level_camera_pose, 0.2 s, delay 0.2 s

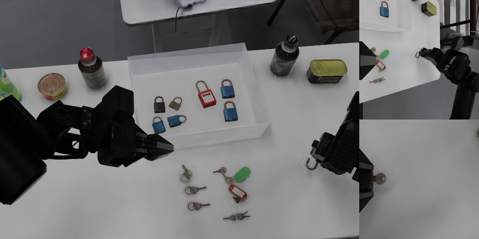R 360 818 344, 18 95 27, 86 -1 -51, 31. L -30 619 276, 83 56 6, 7 0 -100, 0. Camera 870, 0 88 48, 100 0 0
R590704336518595527586499449031 L493655319583556506507500400000

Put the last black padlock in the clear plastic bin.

R583711324525595518557500418019 L493655319582556507508501400000
